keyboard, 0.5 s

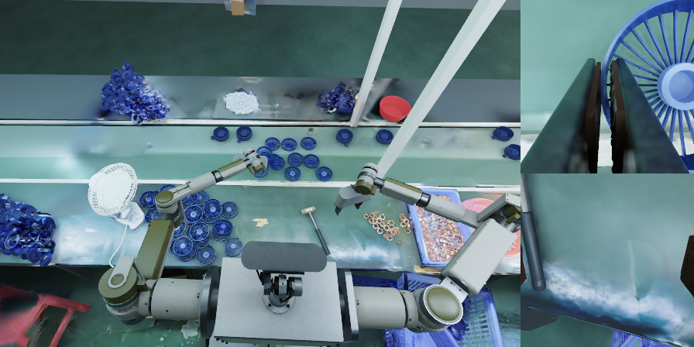R 365 1090 522, 0 100 0, 95 0 31, 84. L -42 1206 797, 1 94 34, 100 0 -4, 4. Camera 1261, 0 84 54, 100 0 0

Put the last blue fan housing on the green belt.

L> f12 w12 x4
